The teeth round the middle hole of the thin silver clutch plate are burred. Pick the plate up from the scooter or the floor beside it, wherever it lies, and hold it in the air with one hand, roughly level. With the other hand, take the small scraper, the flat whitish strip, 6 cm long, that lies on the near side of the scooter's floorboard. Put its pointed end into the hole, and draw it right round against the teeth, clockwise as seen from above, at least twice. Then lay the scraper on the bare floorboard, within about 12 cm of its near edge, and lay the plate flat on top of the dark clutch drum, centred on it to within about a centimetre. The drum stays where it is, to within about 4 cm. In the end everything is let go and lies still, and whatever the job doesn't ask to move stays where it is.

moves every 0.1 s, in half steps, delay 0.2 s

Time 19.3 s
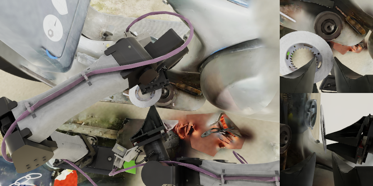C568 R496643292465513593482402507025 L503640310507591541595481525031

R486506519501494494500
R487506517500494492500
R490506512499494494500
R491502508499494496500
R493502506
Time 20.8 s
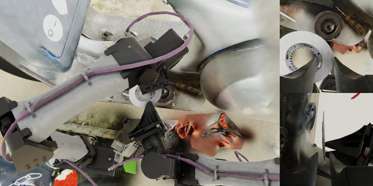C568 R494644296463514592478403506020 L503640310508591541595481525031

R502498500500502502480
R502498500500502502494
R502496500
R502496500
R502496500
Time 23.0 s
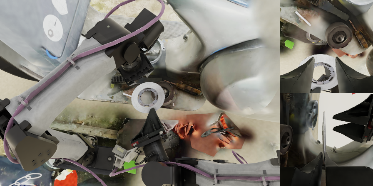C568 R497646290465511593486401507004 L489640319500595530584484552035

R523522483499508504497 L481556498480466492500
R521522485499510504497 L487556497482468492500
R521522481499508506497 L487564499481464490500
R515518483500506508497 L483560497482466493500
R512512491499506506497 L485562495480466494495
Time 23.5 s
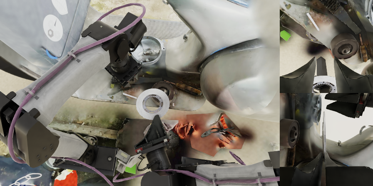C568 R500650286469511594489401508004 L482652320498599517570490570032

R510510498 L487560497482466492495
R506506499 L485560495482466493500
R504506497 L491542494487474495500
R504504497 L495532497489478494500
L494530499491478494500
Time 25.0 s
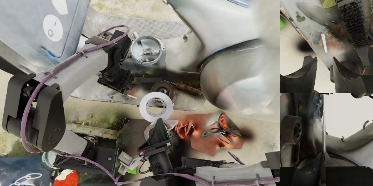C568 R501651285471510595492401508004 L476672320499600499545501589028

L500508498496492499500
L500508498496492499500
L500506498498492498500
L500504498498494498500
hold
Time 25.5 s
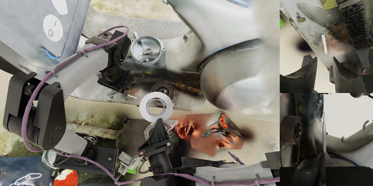C568 R501651285471510595492401508004 L476672320500600498544502590028

hold
hold
hold
L496514501501500504494
L494526501504500507494
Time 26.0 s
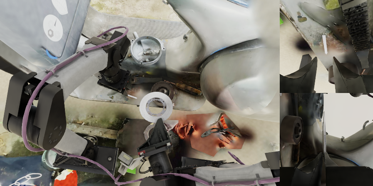C568 R501651285471510595492401508004 L476672320500600497542502591028

L490532500504500511500
L488528500505500513500
L488520502504500511500
L492516502504502509500
L494516501504502509500
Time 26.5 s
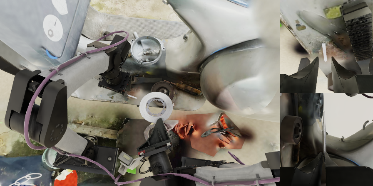C568 R501651285471510595492401508004 L475678320498600499540502592022

L496518501504504509500
L496520499502504508500
L496514499502504508500
L498508498501504506500
L498504500503504505500
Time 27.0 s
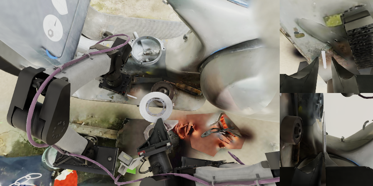C568 R501651285471510595492401508004 L475681321496600499540502592022

L498504500503504505500
L498504500503504505500
L498504500503504505500
L498504500503504505500
L498504498503504505500
L498504498503504505500
L498504498501504506500
L496504499501502506500
L498504500501502506500
L498504500501504506500
L498504500503504505500
L498504500503502505490
L498504498501502506490
L495506497501502506489
L495506495499504504494
L494506493499504504500
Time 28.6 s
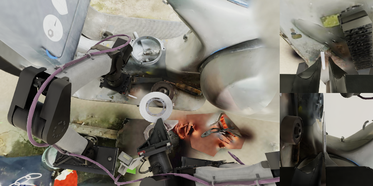C568 R501651285471510595492401508004 L475681322496600501540500592007

L492508491497504505500
L492508493497502505494
L494508493499502504494
L494488493499504504500
L494468493497506505500
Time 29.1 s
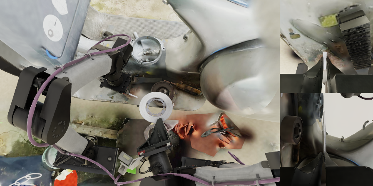C568 R501651285471510595492401508004 L475681322496600502540500592005

L500436492496516503500
L514406509505524495496
L534382526511538485496
L537370523512546481496
L541366518512552477496
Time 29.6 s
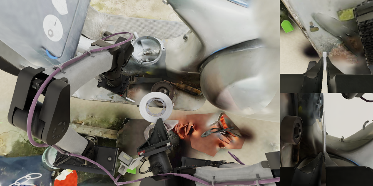C568 R501651285471510595492401508004 L474673317489599493547512587005

L542366514509554476496
L548374504507554476496
L554384497507556476496
L567412480503554477496
L577436468501552477496
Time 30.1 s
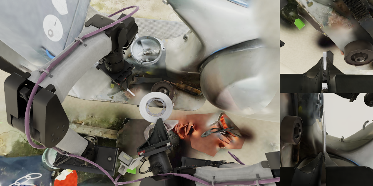C568 R501651285471510595492401508004 L479651316493600495573509568005

L564458472498538480496
L565464468498534482496
L566466466498534482496
L568466463500532482496
L561470467498528482496
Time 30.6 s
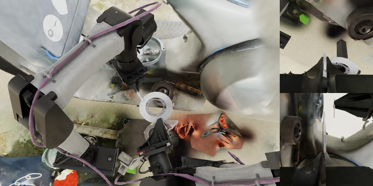C568 R501651285471510595492401508004 L489646308496600494589506545005

L554474473499524484496
L548476478499520484496
L543476481499518484496
L536474488499512484496
L531480493501508484496
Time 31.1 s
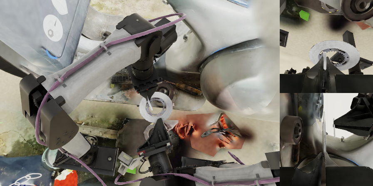C568 R501651285471510595492401508004 L497645301497600492595505530005

L528486496501506485496
L525490495499506486496
L523496493499506486496
L521500492498506488496
L516500490496506491496
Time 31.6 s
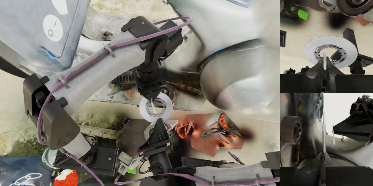C568 R501651285471510595492401508004 L500646301499600493596502527005

L517494492498504490496
L515492495498504490496
L513490495498502490496
L513488495498502490496
L513488495498502490496
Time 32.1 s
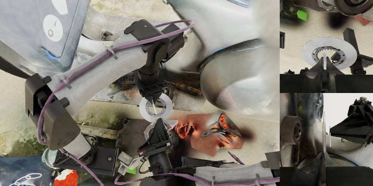C568 R501651285471510595492401508004 L500647300499600493597503525005

L514488497498502490496
L512490498498502490496
L508490498498502492496
L506490501501502494496
L502492502
L501492504
L501492504
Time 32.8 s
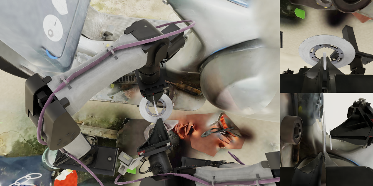C568 R501651285471510595492401508004 L501647299502600491597500524005

L500492502
L500492502
L500492502
L500492502
L500494502
L500496502
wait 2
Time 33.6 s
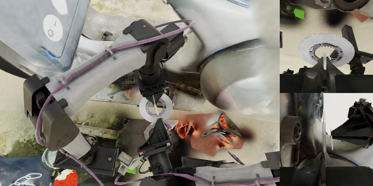C568 R501651285471510595492401508004 L501646299503600492597499524005

hold
L503502504499498494496
L502504508500498490496
L498512502498500492496
L491522496
L488526490493500504496
L488528490493500506496
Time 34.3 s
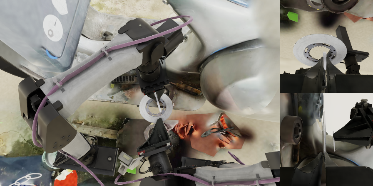C568 R501651285471510595492401508004 L504645301510599495597491524005

L488530490493500506496
L486526491493500506496
L486522491493500506496
L488518492495498505496
L488518492495498505496
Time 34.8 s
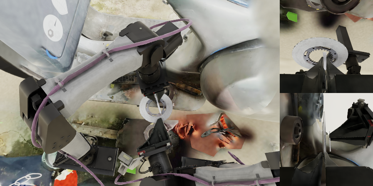C568 R501651285471510595492401508004 L504647301510599494597491523005

L486518493495498507496
L486516493495498507496
L489512494495498505496
L493508495
L495506497
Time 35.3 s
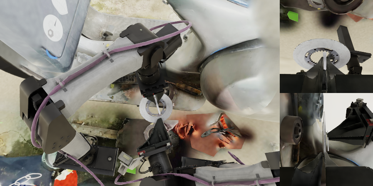C568 R501651285471510595492401508004 L503648300509599493597493524005

L498504498
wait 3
L500504500
L500506500
L500508500500500500508
L500508500
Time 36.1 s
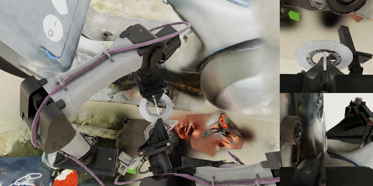C568 R501651285471510595492401508004 L502649300508599492597494524005

L502508500500500500514
L504510499500500500505
L504510499
L506510501
L506508501
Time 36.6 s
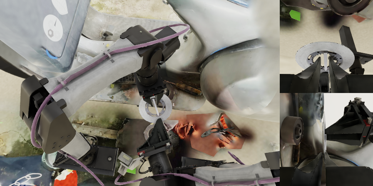C568 R501651285471510595492401508004 L501650299507599492597495524010

L506504501
L506504501
L506502501
L506502501
L506502501
L504502501
L504502501
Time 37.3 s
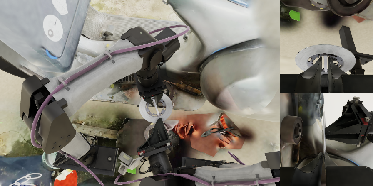C568 R501651285471510595492401508004 L502651299508599491597494524010

hold
hold
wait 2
L500502502502500500490
L500502502502500502490
L494484501
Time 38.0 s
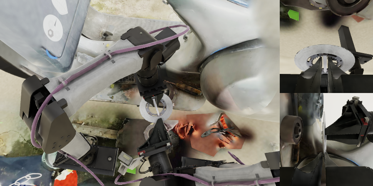C568 R501651285471510595492401508004 L503651300509599491597493525005

L493464504502502502500
L495454507511508496500
L505450513522514487496
L504454511531522481496
L504450509540528475496
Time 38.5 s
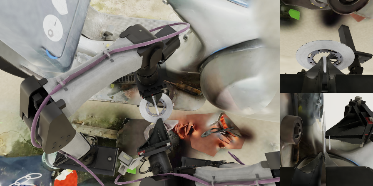C568 R501651285471510595492401508004 L502649300508599492597494524005

L498456500542532477496
L491466496539534482496
L491472498538534484496
L491474498540536486496
L493472495540536486496
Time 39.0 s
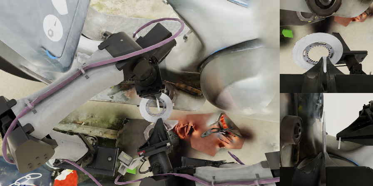C568 R501651285471510595492401508004 L504642302527595516596471505005

L493472495540536486496
L493472497541534483496
L493474497542534485496
L493474495540534486496
L495474495540534488496
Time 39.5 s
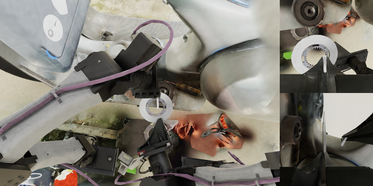C568 R501651285471510595492401508004 L504637302548581535588458477005

R501494504 L495476495540534488496
R504486507498498502497 L496476493542536485496
R506480509 L498476490542536485496
R508480511498498500497 L498478490540538486496
R509484512 L500478490540538486496
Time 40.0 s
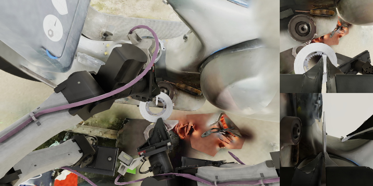C568 R502648285470509595496400509004 L504633303563564545577457454005

R507484513498498498497 L500478490540536486496
R505482513 L500478490540536486496
R505480513496496499497 L500476490540536486496
R503480514 L501478487542538485496
R500478512496496503497 L503478485542538485496
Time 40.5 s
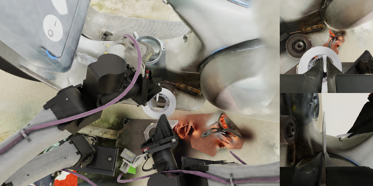C568 R504644287470510595496401509004 L504629304578541546561461431005

R499476513 L503478483542538485496
R500478512496496501497 L503478483542538485496
R500478512 L503480483542538485496
R500476512496496503497 L504482481542538487496
R496484509 L503498477535534491496
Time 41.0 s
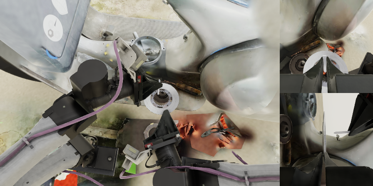C568 R506640289469511594499401511004 L505625305590517540543475413005

R495492505 L503510477527528494496
R493498504 L502520479516520499496
R495498503 L499518484510514500496
R495498503 L498518490508510500496
R495498503 L499516494508508500496
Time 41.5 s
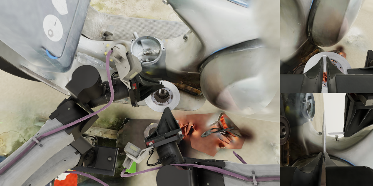C568 R506638290468511594501401512004 L505627304596506529529485406005

R496498503 L499516494507506503496
L499516496505506503496
L499508496507504503496
L499504496507504503496
L499500496507504503496
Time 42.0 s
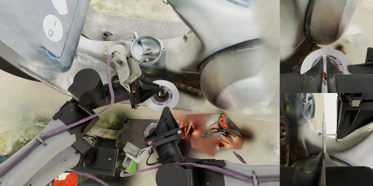C568 R506638290467512594500401512004 L505630303596506528528485405005

L499500496506504501496
L499500496506504501496
L499500496506504501496
L500498498506504501496
hold
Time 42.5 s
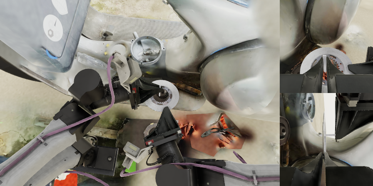C568 R506638290467512594500401512004 L505630303596506527527487405005

hold
hold
hold
hold
L493506497499498504496
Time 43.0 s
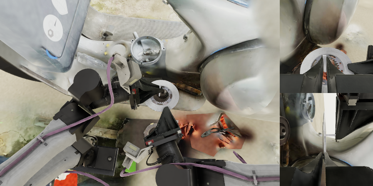C568 R506638290467512594500401512004 L505630303597505526526489404005

L488514492500498508496
L484512499500492508496
L482504510501484506496
L484504524501480506496
L487504533503476504496
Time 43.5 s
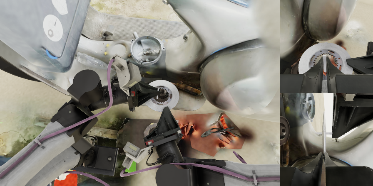C568 R506638290467512594500401512004 L503632302596510527528489405005

L497502535502482502496
L507502533502488500496
L515500525501496496496
L520504518499502496496
L522504510497508495496
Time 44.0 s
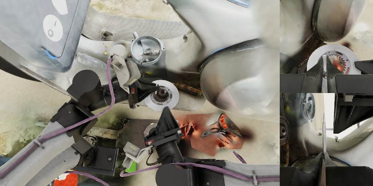C568 R506638290467512594500401512004 L504632306594507532533492406005

L526506505495510495496
L524504497495514495496
R496500499 L523504491495516495496
R496502499 L521502483495520495496
R496502499 L520502477495524495496
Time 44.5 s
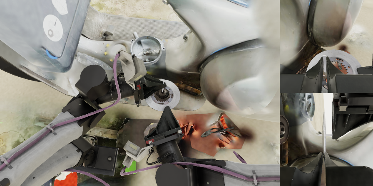C568 R506638291468512594500401512004 L509632307597503523523492403005

R496500499 L516502470493524495496
L512502467491524498496
L507502464492522500496
L502502463492522502496
L497502464493518504496
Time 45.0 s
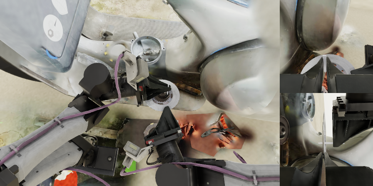C568 R506638291467512594500401513004 L512632303599500510510492401005

L493500465493514504496
L485494468496506503496
L482492473499502504496
L477496480499494506496
L478496484499492506496
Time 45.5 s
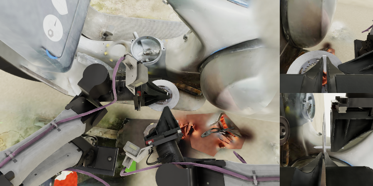C568 R506638291467512594500401513004 L509632298600504504504488401005

L478494490501486506496
L476496495501484506496
R504500501 L476494501501480506496
R506500501 L477494507501478504496
R506500501 L480494514501476504496
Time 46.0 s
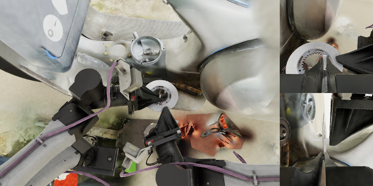C568 R505638290465512593500401513004 L504633297598510515516489402005

R509500502 L482496520500476502496
R509502502 L485498528500476502496
R507502503 L488498531500476502496
R509502502 L492502532498478502496
R506502501 L495500536498478500496
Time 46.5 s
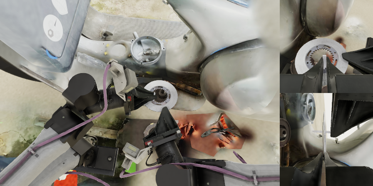C568 R505637290466512593501401513004 L501632299596511527528491405005

R504502501 L501498535500482498496
R504504501 L506498540500482498496
R502504502 L512502536498488498496
L515504532497492496496
R498504500 L518500527497496495496
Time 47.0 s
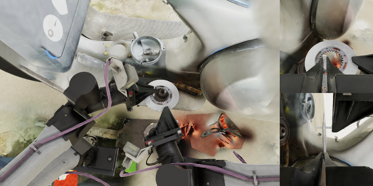C568 R506637290467511594501401512004 L502632304594509533533492406005

R498504498 L521500520497500495496
R496504499 L523502512497506495496
R493506497 L524502505497510495496
R493506497 L522504499495512495496
R493506497 L519502494495512495496
